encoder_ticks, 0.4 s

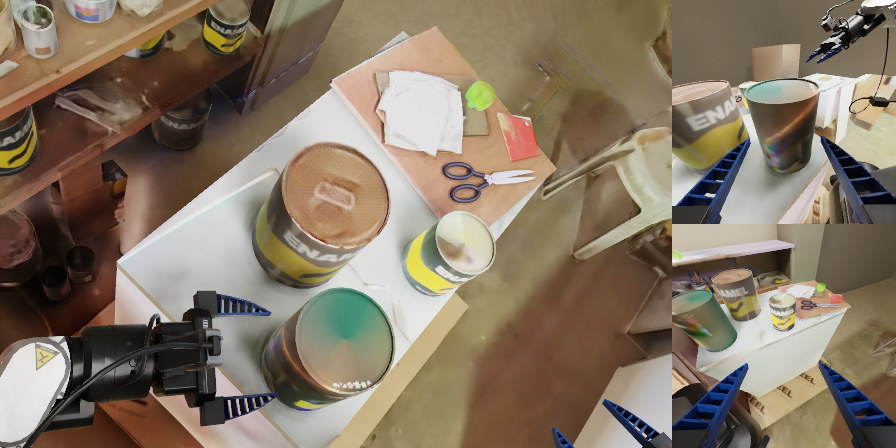R joints 49 -45 -51 -127 61 -59 33, 257 -361 183, 72 48 -50, 53 -85 -6, 102. L joints 17 37 5 -122 -68 -63 -8, 264 98 128, 29 -94 -18, -96 -30 -1, 102. Camera 89 239 938, 42 -23 -88, 15 -94 31
2601,1539,1468,599,2737,1376,2427,102,2239,2466,2100,660,1270,1332,1953,102

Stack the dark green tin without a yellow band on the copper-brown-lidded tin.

2415,1598,1738,629,2790,1347,2284,102,2239,2466,2100,660,1270,1332,1953,102
